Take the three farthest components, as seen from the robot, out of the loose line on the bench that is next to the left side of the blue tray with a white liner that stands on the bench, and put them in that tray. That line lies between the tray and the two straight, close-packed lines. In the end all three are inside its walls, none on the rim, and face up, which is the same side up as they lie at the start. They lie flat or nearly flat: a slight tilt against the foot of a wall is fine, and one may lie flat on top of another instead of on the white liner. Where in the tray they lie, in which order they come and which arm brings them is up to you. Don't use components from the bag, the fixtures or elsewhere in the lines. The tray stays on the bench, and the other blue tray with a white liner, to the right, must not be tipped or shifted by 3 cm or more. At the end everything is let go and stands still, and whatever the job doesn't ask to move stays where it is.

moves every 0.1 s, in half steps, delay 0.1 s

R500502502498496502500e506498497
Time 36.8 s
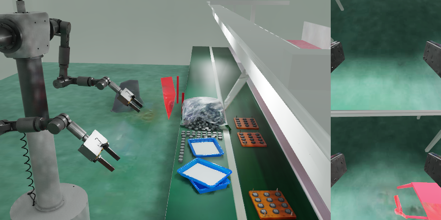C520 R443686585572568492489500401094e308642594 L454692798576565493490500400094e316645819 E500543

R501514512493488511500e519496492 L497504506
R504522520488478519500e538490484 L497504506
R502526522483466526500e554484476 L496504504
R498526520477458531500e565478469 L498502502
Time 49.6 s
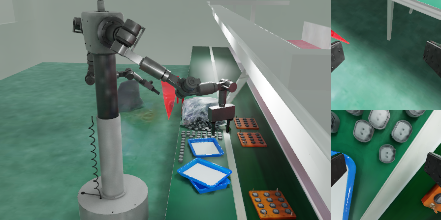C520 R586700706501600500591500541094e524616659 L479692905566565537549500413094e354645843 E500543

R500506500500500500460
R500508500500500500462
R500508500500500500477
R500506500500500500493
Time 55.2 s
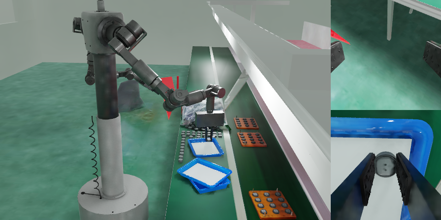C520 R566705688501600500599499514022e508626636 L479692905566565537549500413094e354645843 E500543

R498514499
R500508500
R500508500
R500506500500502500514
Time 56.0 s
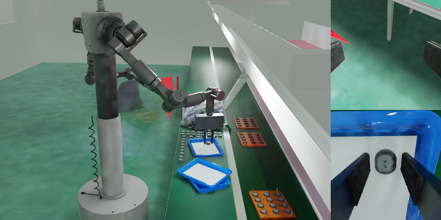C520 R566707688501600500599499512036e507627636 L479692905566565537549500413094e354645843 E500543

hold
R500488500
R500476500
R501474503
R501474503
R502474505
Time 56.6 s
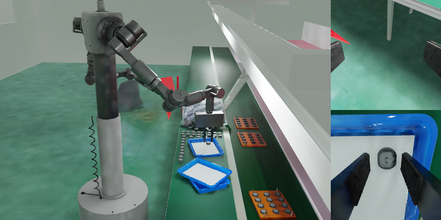C520 R565703688501600500599500512036e508626636 L479692905566565537549500413094e354645843 E500543

R503476506
R504486505
hold
hold
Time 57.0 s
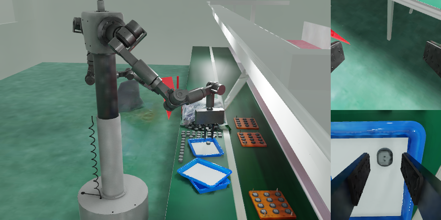C520 R566699689501600500599499512036e510625638 L479692905566565537549500413094e354645843 E500543

hold
R510504528501504503500e518494521
R533510586501514503500e552476567
R556504619500520500500e574460595
R554494593499516497500e560460578
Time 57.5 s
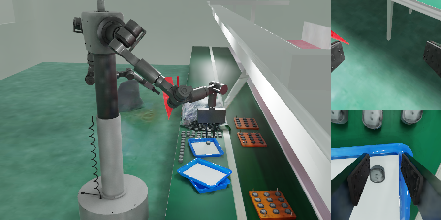C520 R572701703499600500600501501036e516622645 L479692905566565537549500413094e354645843 E500543

R526492539499506497500e526480532
R505496507
hold
hold
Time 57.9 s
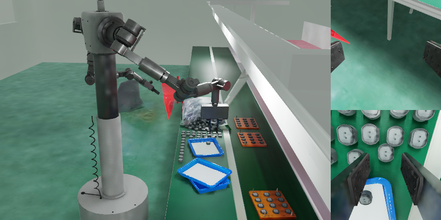C520 R576700710500600500600500499036e522618653 L479692906566565537549500413094e354645843 E500543

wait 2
R500504500
R500506500
R500506500
R500506500
R500506500
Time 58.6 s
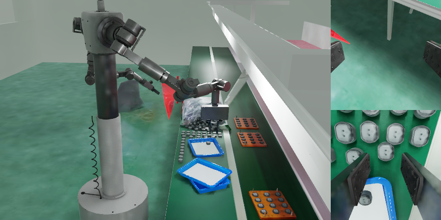C520 R576701709500600500600500498036e522618653 L479692906566565537549500413094e354645843 E500543

R500508500
R502508501
R502504501
R499502502
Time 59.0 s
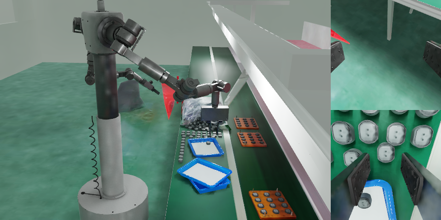C520 R576702709500600500600500498036e522619653 L479692906566565537549500413094e354645843 E500543

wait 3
R501510498500502500500
R501518498501506498500
R500522500
R500524500
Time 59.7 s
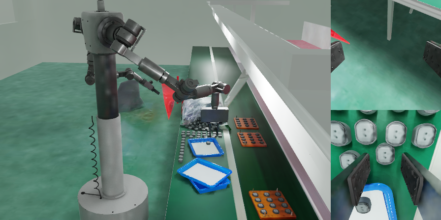C520 R576706709501600500600499496036e521619654 L479692906566565537549500413094e354645843 E500543

R498514499
R498508499
R500508500
R500504500500500500481
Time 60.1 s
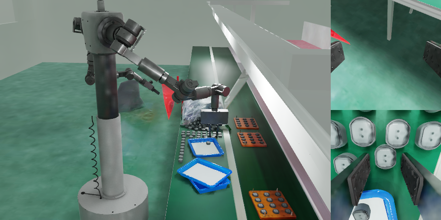C520 R576708709501600500600499496036e520620654 L479692906566565537549500413094e354645843 E500543

R500502500500500500481
R500500500500500500494
R500500500500500500494
R500500500500500500494
R500490500500500500504
R500480500
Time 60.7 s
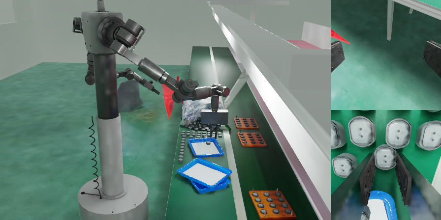C520 R576708709501600500600499496022e520620654 L479692906566565537549500413094e354645843 E500543

R500478500
R501478498
R501478498
R501476498
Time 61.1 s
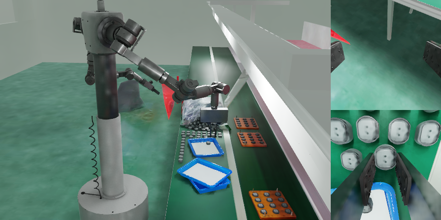C520 R575704708501600500600499496022e521619653 L479692906566565537549500413094e354645843 E500543

R499476497
R499478497
R499488497
hold
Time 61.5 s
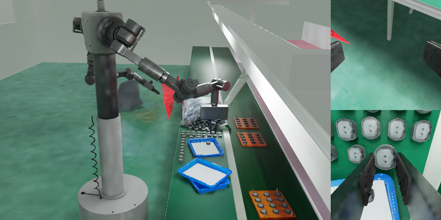C520 R575699708501600500600499496022e521619651 L479692906566565537549500413094e354645843 E500543

hold
hold
R496500491
R493500480
R491500475
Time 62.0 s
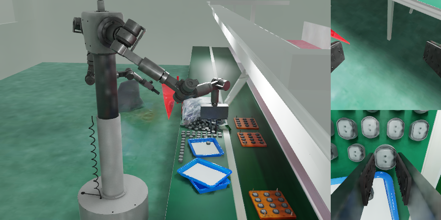C520 R575699706501600500600499496022e521619649 L479692906566565537549500413094e354645843 E500543

R491500475
R491500475
R491500475
R493502476
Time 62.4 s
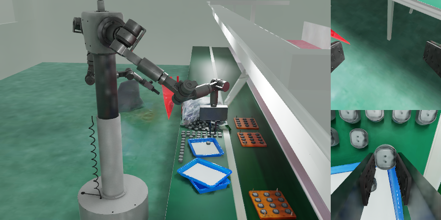C520 R573699701501600500600499496022e519619644 L479692906566565537549500413094e354645843 E500543

R493502476
R490500476
R490500476
R491500475
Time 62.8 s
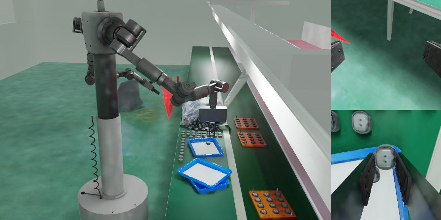C520 R571699696501600500600499496022e518620639 L479692906566565537549500413094e354645843 E500543

R491502475
R491502475
R491502475499502502500
R492502477
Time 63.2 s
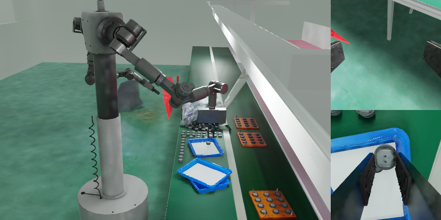C520 R569699690501600500600499496022e516620634 L479692905566565537549500413094e354645843 E500543

R492502477
R491502475
R491504475
R491504475
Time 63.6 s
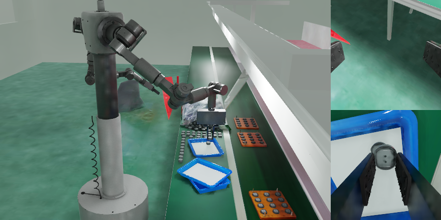C520 R567700685500600499600500495022e514620629 L479692906566565537549500413094e354645843 E500543

R493504476
R492506477
R492506477
R492508477
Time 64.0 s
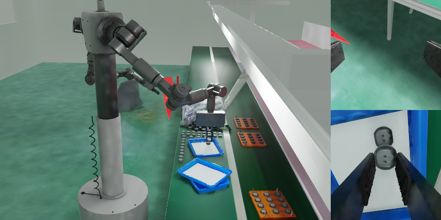C520 R566701680500600499600500495022e512620625 L479692906566565537549500413094e354645843 E500543

R492510477
R491514479
R492516482
R494520485
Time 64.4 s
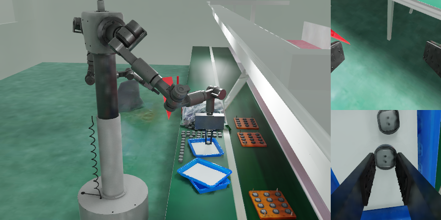C520 R564704676500600499600500495022e509620622 L479692906566565537549500413094e354645843 E500543

R498520492
R499514497
R498510499
R500508500
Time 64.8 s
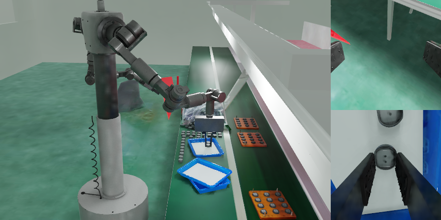C520 R564706675500600500600500495022e508621621 L479692905566565537549500413094e354645843 E500543

R500504500500500500514
R500502500502500501513
hold
hold
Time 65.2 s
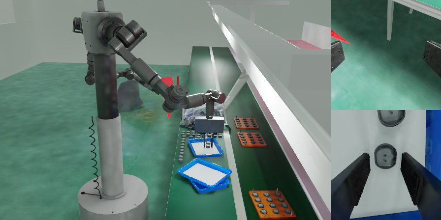C520 R564707675500600500600500495035e508621621 L479692905566565537549500413094e354645843 E500543

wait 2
R500488500
R500476500
R500474500
R501474503
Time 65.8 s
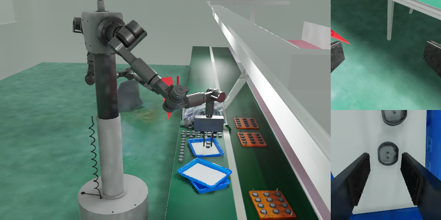C520 R563704675500600500600500495035e508620620 L479692905566565537549500413094e354645843 E500543

R502474505
R501474507
R500486504
hold
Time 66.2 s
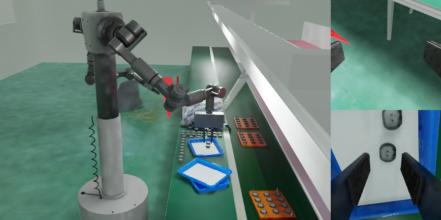C520 R563699676500600500600500495035e510620621 L479692905566565537549500413094e354645843 E500543

hold
hold
R500506541e515504531
R502512629502502501500e542506594
R502506688500500500500e561500638
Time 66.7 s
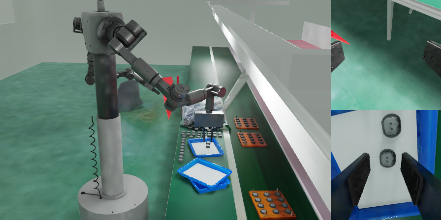C520 R563701687499600500600501493035e513619628 L479692905566565537549500413094e354645843 E500543

R507494656e551492616
R506492569e522494551
R502496513
hold
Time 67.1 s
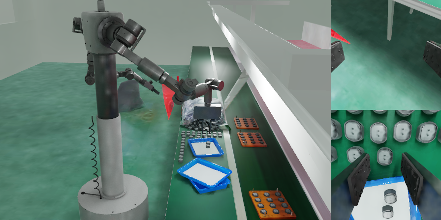C520 R564700709500600501600500495035e520619644 L478692906566565538549500413094e354645843 E500543

hold
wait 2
R500504500
R500506500
R500506500
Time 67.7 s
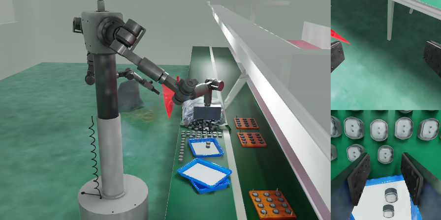C520 R564700708500600501600500494035e520619644 L479692906566565537549500413094e354645843 E500543

R500506500
R500508500
R500508500
R500506500
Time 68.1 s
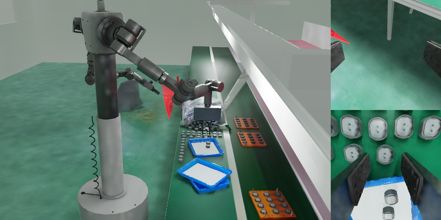C520 R564702708500600501600500494035e520619644 L479692906566565537549500413094e354645843 E500543

R500506500
hold
hold
hold
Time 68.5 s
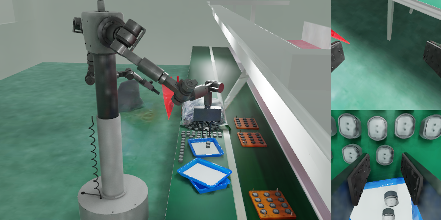C520 R564702708500600501600500494035e519620644 L479692906566565537549500413094e354645843 E500543

hold
R500504504499504497500
R499508506499508497500
R498514504
R499518502
R500518500
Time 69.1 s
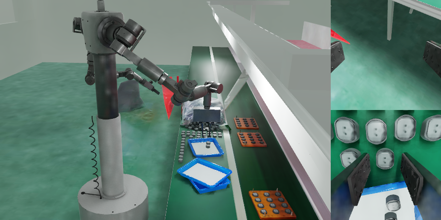C520 R564705709501600500600499491035e519621645 L479692906566565537549500413094e354645843 E500543

R500518500
R500514500
R500510500
R500504500500500500480
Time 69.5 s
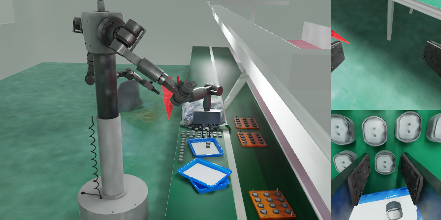C520 R564708709501600500600499491035e518621646 L479692906566565537549500413094e354645843 E500543

R500500500500500500480
R499500502500500500493
R500500500500500500494
R500500500500500500494
R500490500500500500504
R500480500
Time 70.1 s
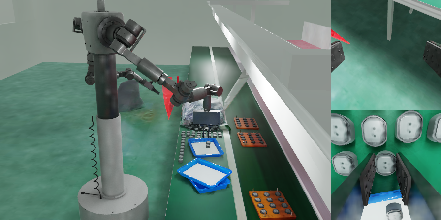C520 R564708709501600500600499491022e518621646 L479692906566565537549500413094e354645843 E500543

R500478500
R498478499
R498478499
R499478497
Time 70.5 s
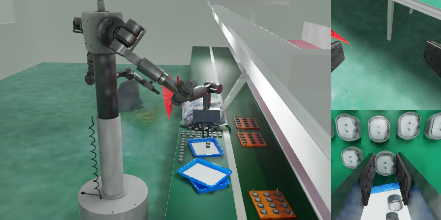C520 R563704708501600500600499491022e519620644 L479692906566565537549500413094e354645843 E500543

R498478495
R498478495
R499488497
hold
